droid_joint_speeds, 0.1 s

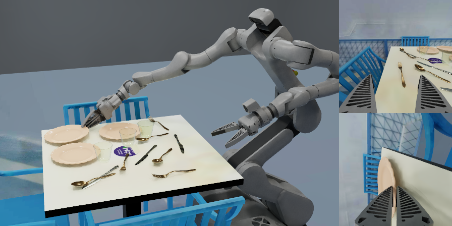R joints 4 -16 54 -20 33 -46 -3, 814 -374 28, 83 23 -50, -48 -14 -87, 9. L joints 128 -3 -9 -163 -5 16 -6, 338 260 147, 93 0 -37, -1 -100 -1, 119. Camera 1053 1629 822, -32 -88 -34, -94 34 0

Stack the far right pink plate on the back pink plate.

[-0.06, 0.04, 0.01, -0.18, 0.09, -0.13, -0.06, 1.00, 0.00, 0.00, 0.00, 0.00, 0.00, 0.00, 0.00, 0.01]
